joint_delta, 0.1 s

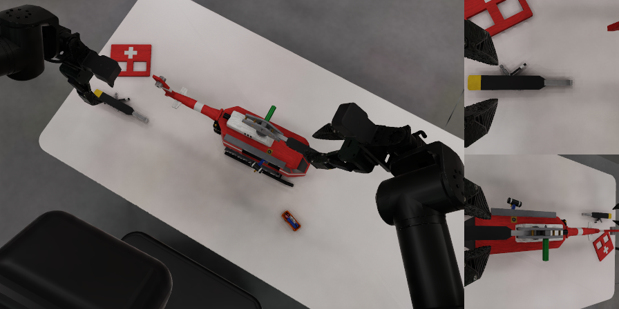R joints -57 -47 64 -85 -19 21 63, 498 -137 234, -1 60 -80, 100 2 1, 36. L joints -54 62 -86 -75 7 8 -52, 413 403 68, 0 -17 -98, -100 -2 0, 45. Camera 168 -121 1179, 23 13 -97, 49 -87 0

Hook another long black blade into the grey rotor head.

R500500500500500500500501 L501496499501492508501501
